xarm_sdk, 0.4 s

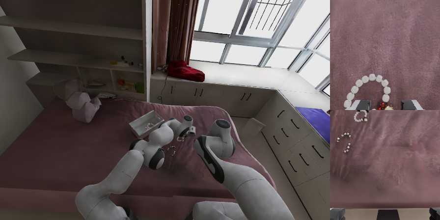R 337 -280 356, 4 2 -100, -1 -100 -2, 78. L 640 -179 62, 9 0 -100, -10 -99 -1, 29. Camera -111 -7 1148, 71 1 -71, 4 -100 3
right.set_servo_cartesian([337.1, -279.6, 356.0, -179.0, -2.1, -0.5])
right.set_gripper_position(847)
left.set_servo_cartesian([640.0, -179.4, 61.6, -179.2, -4.8, -5.9])
left.set_gripper_position(317)

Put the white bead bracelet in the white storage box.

left.set_servo_cartesian([646.2, -182.3, 40.8, -179.8, -5.7, -4.3])
left.set_gripper_position(327)
